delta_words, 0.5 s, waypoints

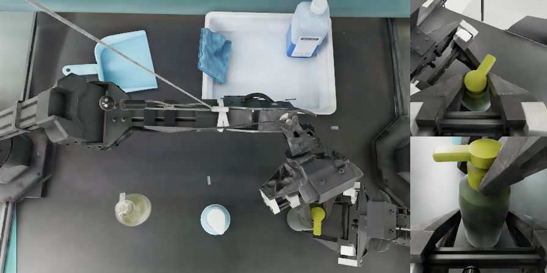R 197 735 34, -90 41 13, 15 1 99, 52. L 193 667 31, 36 58 -73, -90 1 -44, 24. Camera 803, -1 97 26, 100 1 0

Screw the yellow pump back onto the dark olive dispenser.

R near 2 ccw 1 open 12 L down 12 away 1 tipleft 1 open 23
